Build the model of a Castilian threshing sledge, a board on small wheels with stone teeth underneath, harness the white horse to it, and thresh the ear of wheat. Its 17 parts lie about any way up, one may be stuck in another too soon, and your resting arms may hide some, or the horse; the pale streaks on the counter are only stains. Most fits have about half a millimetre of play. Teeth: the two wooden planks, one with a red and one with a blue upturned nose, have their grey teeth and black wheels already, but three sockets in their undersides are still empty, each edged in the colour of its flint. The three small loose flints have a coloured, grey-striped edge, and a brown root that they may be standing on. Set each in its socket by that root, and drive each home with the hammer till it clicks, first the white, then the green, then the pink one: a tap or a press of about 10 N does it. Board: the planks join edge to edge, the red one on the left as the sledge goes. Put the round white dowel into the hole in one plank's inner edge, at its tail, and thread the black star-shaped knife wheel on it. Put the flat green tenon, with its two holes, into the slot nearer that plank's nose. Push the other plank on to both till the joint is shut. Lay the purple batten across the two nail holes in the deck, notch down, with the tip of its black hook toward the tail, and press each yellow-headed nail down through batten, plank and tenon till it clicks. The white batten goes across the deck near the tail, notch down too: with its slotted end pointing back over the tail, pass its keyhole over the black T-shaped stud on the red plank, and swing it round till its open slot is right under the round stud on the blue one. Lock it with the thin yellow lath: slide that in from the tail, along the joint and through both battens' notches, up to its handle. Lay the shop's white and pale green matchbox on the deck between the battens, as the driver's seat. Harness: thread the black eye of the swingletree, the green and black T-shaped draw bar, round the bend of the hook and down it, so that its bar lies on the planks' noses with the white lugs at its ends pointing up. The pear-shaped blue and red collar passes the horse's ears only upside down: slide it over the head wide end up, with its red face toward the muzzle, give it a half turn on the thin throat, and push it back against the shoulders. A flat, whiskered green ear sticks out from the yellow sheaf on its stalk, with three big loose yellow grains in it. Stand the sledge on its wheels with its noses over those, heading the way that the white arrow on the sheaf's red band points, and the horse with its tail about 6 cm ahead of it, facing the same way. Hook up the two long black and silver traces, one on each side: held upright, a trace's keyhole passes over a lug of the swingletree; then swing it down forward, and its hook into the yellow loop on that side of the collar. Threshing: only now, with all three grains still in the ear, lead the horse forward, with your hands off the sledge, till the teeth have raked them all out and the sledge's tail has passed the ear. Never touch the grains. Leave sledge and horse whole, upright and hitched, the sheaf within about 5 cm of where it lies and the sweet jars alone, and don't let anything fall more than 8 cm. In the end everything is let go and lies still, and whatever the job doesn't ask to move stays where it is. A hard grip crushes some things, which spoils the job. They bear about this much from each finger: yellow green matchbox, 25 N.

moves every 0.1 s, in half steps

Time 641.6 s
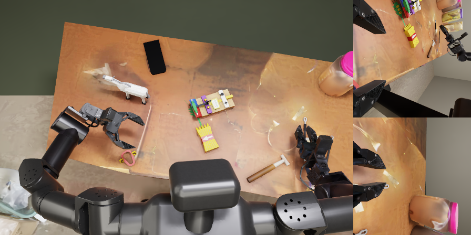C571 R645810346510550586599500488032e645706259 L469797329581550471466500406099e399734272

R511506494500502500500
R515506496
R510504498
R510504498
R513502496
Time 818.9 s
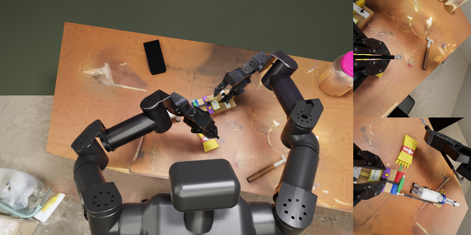C571 R548794374451583475441489580027e597718315 L543790332559577476440522423010e432742301

R479516503491514503500
R480514501493514503500
R480512499493512505500
R484512498493510503500
R486512500494510501500
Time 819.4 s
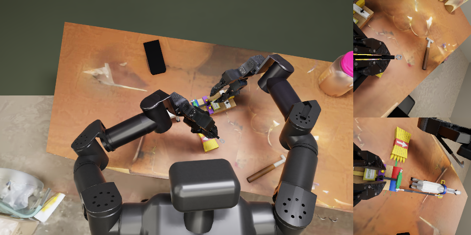C571 R544797375446581476452493587027e596720314 L543790332559577476440522423010e432742301

R484510498495508503500
R486510498495508503500
R490508498496506501500
R492508499496506501500
R490506498498506502500
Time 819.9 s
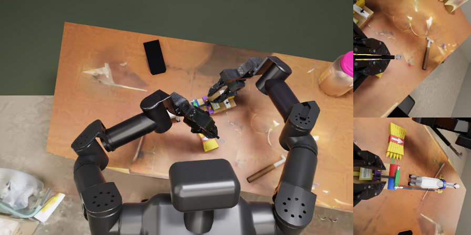C571 R541799375443579477457495590027e597721314 L543790332559577476440522423010e432742301

R488508496498506502500
R493506495496504501500
R495508495496504501500
R492508499498506502500
R488506498498506502500
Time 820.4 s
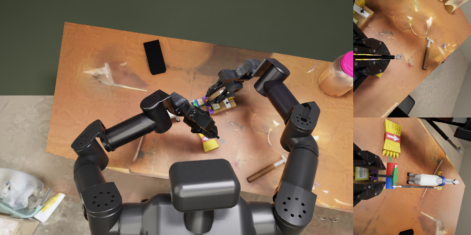C571 R539800375441578478462497592027e598722313 L543790332559577476440522423010e432742301

R492506497496504501500
R492506497496504501500
R490508496498506502500
R490506496498504502500
R494506497496504501500
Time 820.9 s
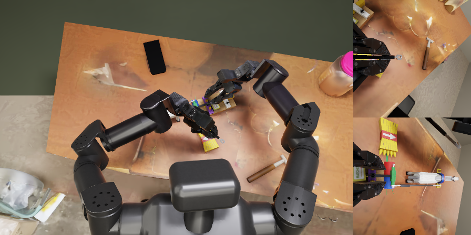C571 R538801374439577479466499594027e598722312 L543790332559577476440522423010e432742301

R494506499
R492504497
R496504497
R496502497
hold
hold
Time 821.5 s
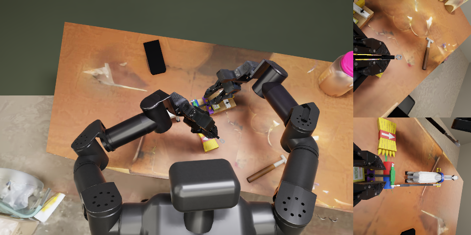C571 R537801374439576478467500594027e598723312 L543790332559577476440522423010e432742301

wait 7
R494510499
R490518496
R487520494
R489520494
R493516495
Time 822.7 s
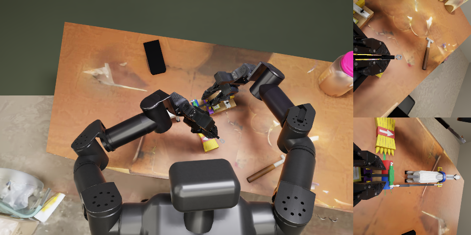C571 R534805373438576479467500594027e596725312 L543790332559577476440522423010e432742301

R493514495
R492514497500500498500
R492514497
R495514495
R495512495
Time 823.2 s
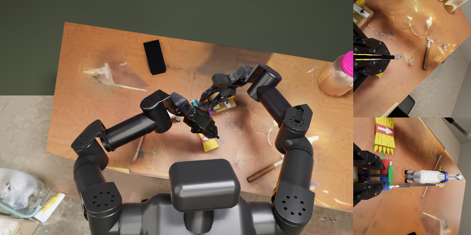C571 R533807373439576479468500595027e594726312 L543790332559577476440522423010e432742301

R495512495
R494510497
R496510497
R496508497
R496510497
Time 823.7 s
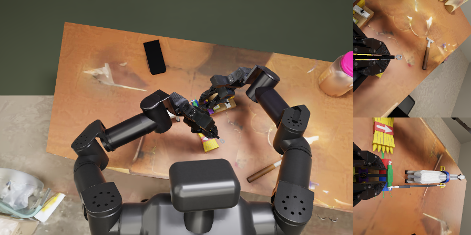C571 R532810372439576479468500595027e593727312 L543790332559577476440522423010e432742301

R496510497
R496510497
R498508498
R498506498
R498506500
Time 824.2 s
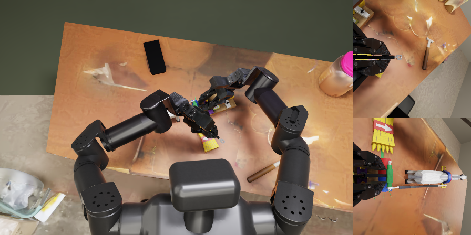C571 R531811372439576479468500595027e591728312 L543790332559577476440522423010e432742301

R498508500
R498510498
R499510496
R498506498
hold
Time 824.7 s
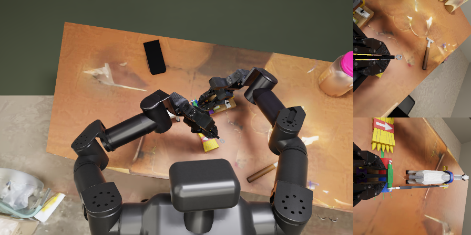C571 R531813372439576479468500595027e590729312 L543790332559577476440522423010e432742301

hold
R498500500500500500474
R498500500500500500474
R500500498498500500483
R500500498500500498494
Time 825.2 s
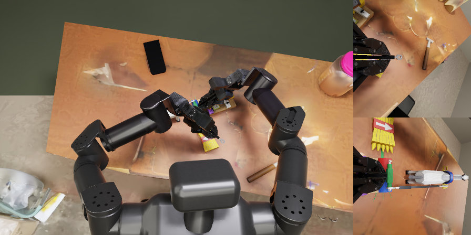C571 R530813372439576479468500595007e589729312 L543790332559577476440522423010e432742301

R500500500500500498494
R502500500500500500494e496500501
R504500503
hold
hold
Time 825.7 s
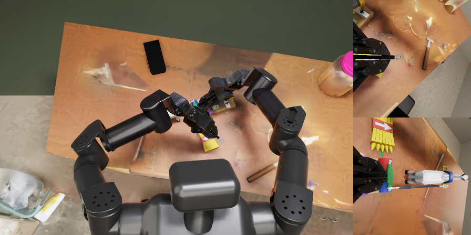C571 R531813372439576479468501595007e590729312 L543790332559577476440522423010e432741301

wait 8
L485500506511506510490
L470502510519510519490
L467502517523512524490
L466506521524512526490
L472506526525512524490
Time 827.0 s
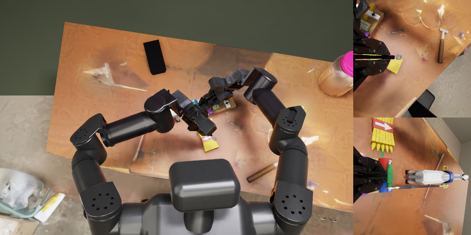C571 R531813372439576479468501595007e590729312 L535792336542590486429523433010e432736305

L478508525525514524490
L483510530525514524490
L487510530523512524490
L489514533523512524490
L491514533525512524490
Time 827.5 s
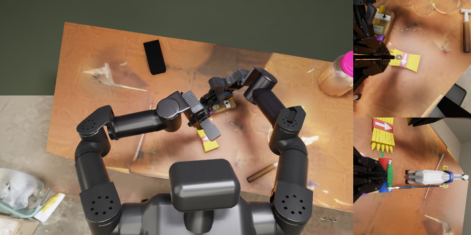C571 R531813372439576479468501595007e590729312 L531795344521598504418519446010e437730311

L493514533525514524490
L495514534523514524490e536468526
L494514536522512526490e539468524
L496512540524512526490
L499512532523512522490
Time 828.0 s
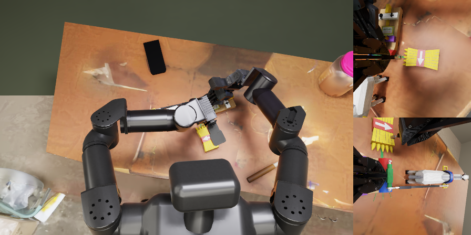C571 R531813372439576479468501595007e590729312 L529798352502598521410511458010e446724316

L500510526517510519490
L499508520514508516490
L500504514509504509490
L501504508507504507490
L498504514509504507490
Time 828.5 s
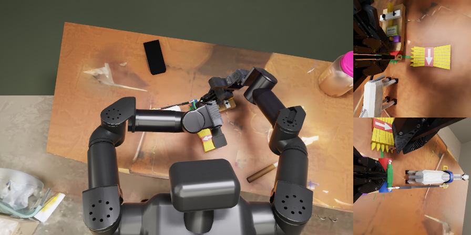C571 R531813372439576479468501595007e590729312 L529800357492594533406505465010e452722318

L498504512507504507490
L498504512507504509490
L500504514509504509490
L500504512509504509490
L499504506503502505490
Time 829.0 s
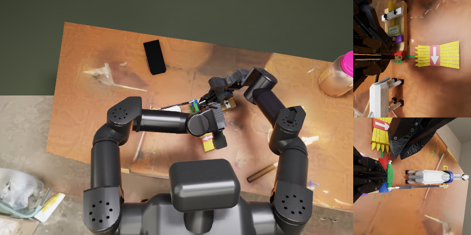C571 R531813372439576479468501595007e590729312 L529801360487591540405501468010e456721318

hold
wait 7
L498500502
L497500506
L497500508502500502490
L497500508
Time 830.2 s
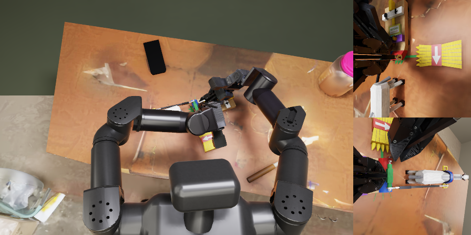C571 R531813372439576479468501595007e590729312 L529801361487591540405500468010e456721318

L497500506
L499500504
L499500504
L499500504
hold
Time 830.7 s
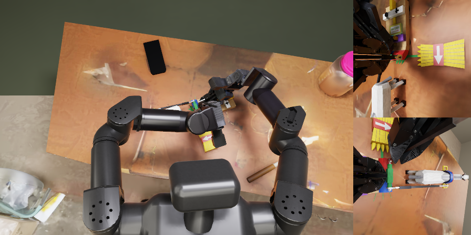C571 R531813372439576479468501595007e590729312 L528801362486590540405500468010e456721318

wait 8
L500502500
hold
L500502502
hold
L500500502
hold
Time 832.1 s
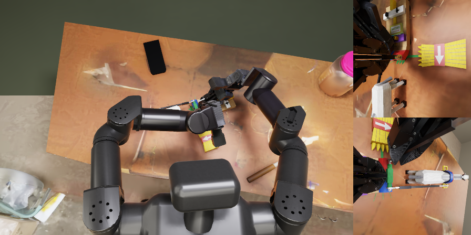C571 R531813372439576479468500595007e590729312 L528801363486590540405500468010e456721318

L500500502
L499500504
hold
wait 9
L498500502
L497500504
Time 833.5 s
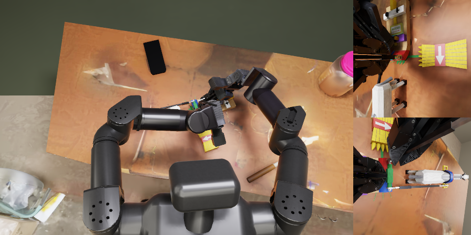C571 R531813372439576479468500595007e590729312 L528801363486591540405500469010e456721319

L497500504
L497500506
L497500506
L497500508
L495500507
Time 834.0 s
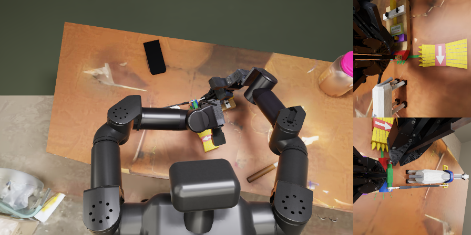C571 R531813372439576479468500595007e590729312 L528801364486591540405499469010e456721319

L495500509
L495498509
L495498509
L495500509
L497500504
